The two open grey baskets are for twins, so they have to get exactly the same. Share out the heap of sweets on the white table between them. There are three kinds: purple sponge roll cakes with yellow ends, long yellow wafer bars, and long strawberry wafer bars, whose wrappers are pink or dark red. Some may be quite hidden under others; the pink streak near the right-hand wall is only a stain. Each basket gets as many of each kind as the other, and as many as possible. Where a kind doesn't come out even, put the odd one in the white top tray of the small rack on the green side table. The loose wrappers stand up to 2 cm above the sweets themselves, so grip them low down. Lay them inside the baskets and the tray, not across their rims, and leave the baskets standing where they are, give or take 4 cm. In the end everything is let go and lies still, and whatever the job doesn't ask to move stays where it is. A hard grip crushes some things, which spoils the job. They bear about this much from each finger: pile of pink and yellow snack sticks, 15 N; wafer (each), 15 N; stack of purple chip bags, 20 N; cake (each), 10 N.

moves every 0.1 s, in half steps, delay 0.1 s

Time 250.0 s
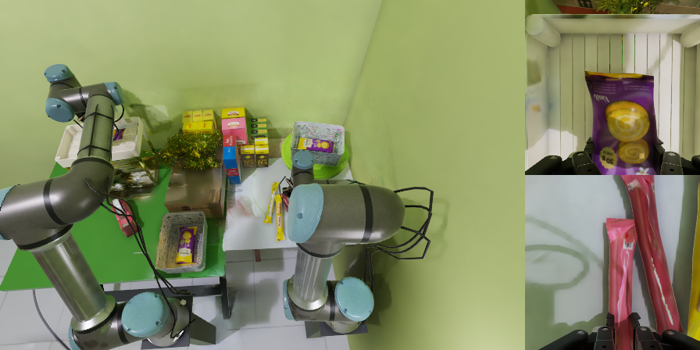C555 R532769403499600506400500494018 L331712448500600500515500401057

R511474469 L500520500
R508464479 L500520500
R505458484 L500520500
R503456492 L500520500
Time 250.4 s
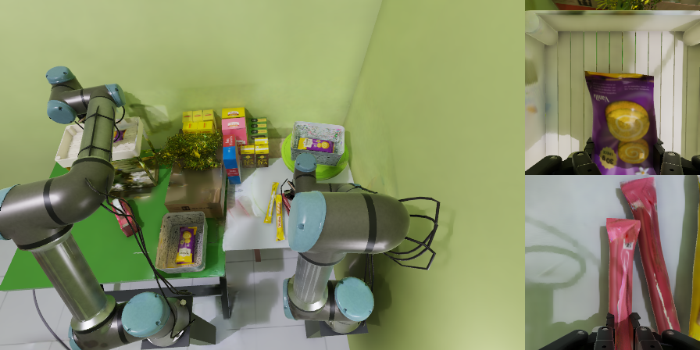C555 R533766399499600507400500494018 L331714448500600500515500401057

R502454496 L500520500
R500450500 L500520500
R500452502 L500520500
R500450504 L500520500
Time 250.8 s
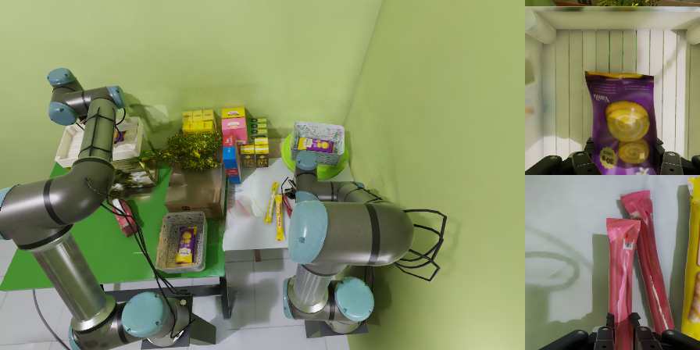C555 R534762398499600506400500494018 L331715448500600500515500401057

R500450504 L500522500
R500452504 L500520500
R500450502 L500518500498500500512
R500450502 L500514500498500500512
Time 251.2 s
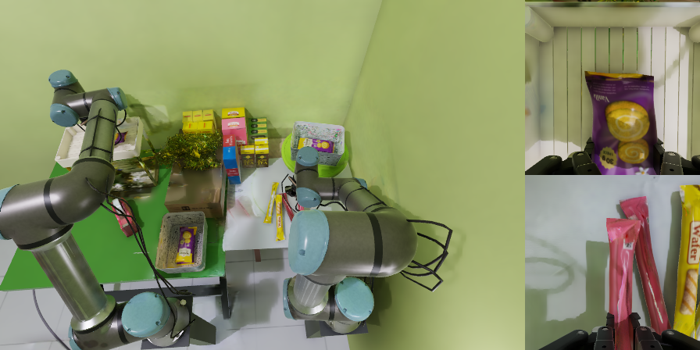C555 R534756399499600506400500494018 L331717448500600500515500401057

R500452502 L500510500500500500512
R500450502 L500508500500500500512
R500450504 L500506500500500500507
R500452504 L500504500
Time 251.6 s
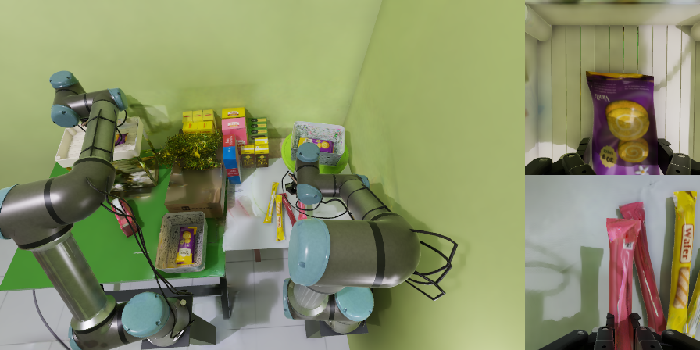C555 R534751398499600506400500494018 L331718448500600500515500401069

R500450504 L500492500
R500448502 L500480500
R500452502 L500472500
R500450502 L500462500500500500468
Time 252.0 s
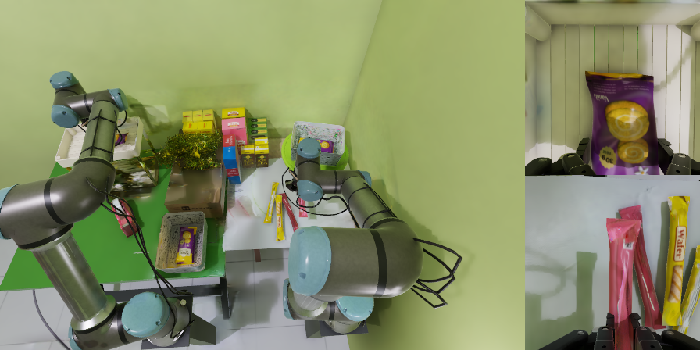C555 R534746399499600506400500494018 L331717448500600500515500401069

R500448502 L500456500500500500468
R500452502 L500454500500500500468
R500450502 L500450500
R500448502 L500448500500500500476
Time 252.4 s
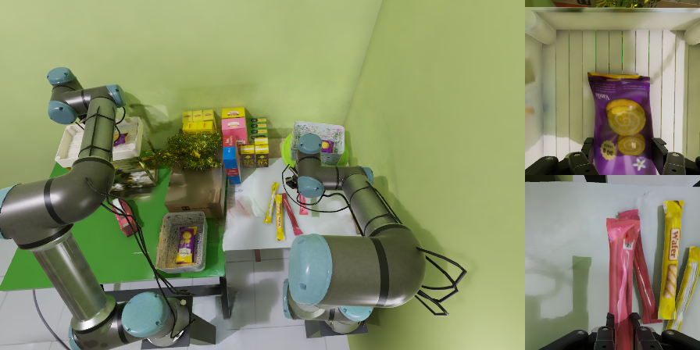C555 R534741399499600506400500494018 L331714448500600499515499401055

R500452502 L500452500500500500489
R500450502 L500450500500500500488
R500448502 L500450500502500500488
R500452502 L500452500
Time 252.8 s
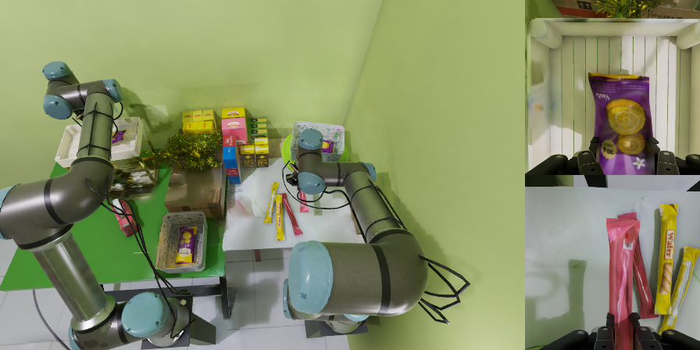C555 R534735399499600506400500494018 L331708448500600499515499401049

R500450502 L500452500
R500448502 L500448500
R500450502 L500450500
R500462502 L500460500
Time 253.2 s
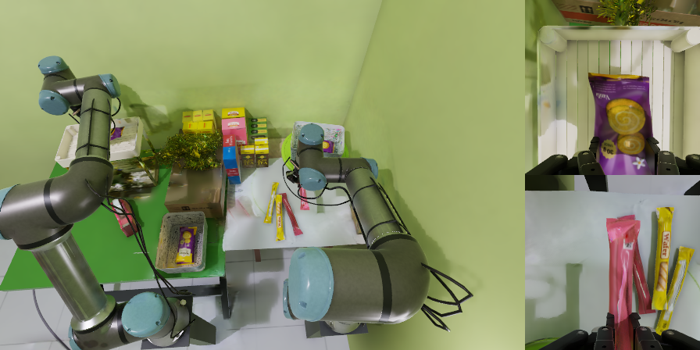C555 R534730399499600506400500494018 L331704448500600500515500401049

R500472500 L500472500
R500482500 L500482500
R500488500 L500488500
R500492502 L500492500
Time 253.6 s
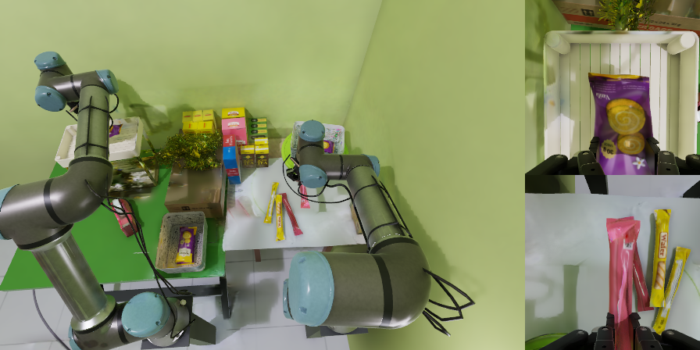C555 R534727399499600506400500494018 L331700448500600500515500401049

R500492502 L500494500
R500494502 L500496500
R500496502
hold
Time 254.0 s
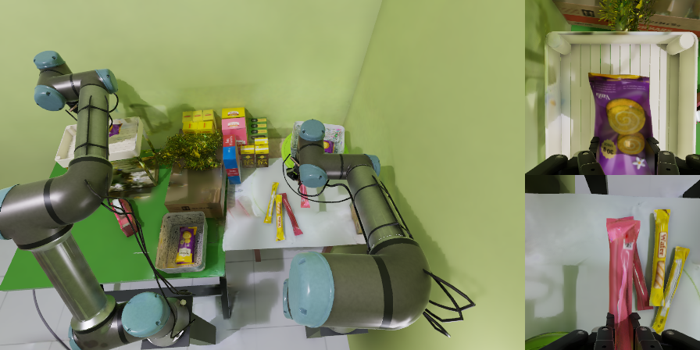C555 R533726399499600507400500494018 L331700448500600500515500401049

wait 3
L500508500
L500518500
L500528500
L500536500
